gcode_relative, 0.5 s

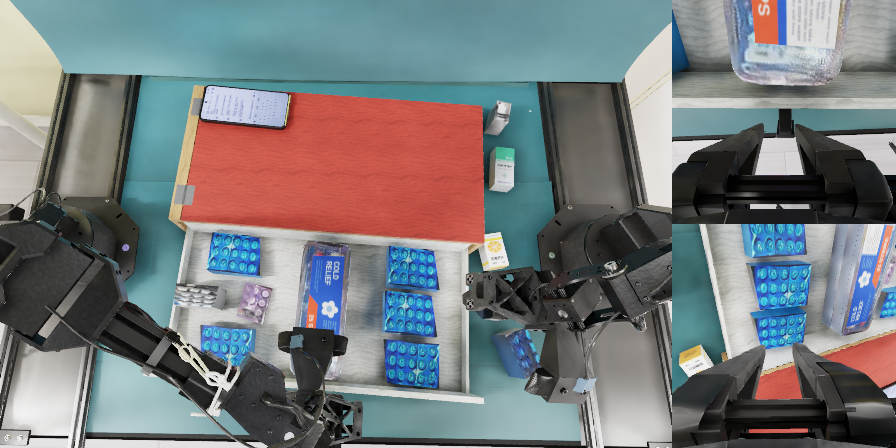R -96 -201 184, 2 42 -91, 6 91 42, 21. L -255 44 79, 2 2 -100, -6 -100 -2, 28. Camera -163 5 806, 28 0 -96, 2 -100 1

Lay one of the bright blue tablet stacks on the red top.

T1 G91 G1 X0.0 Y0.0 Z0.0 A0.0 B0.0 C0.0 S21.1
T2 G91 G1 X0.3 Y-0.3 Z4.5 A-0.5 B0.5 C-0.1 S27.7
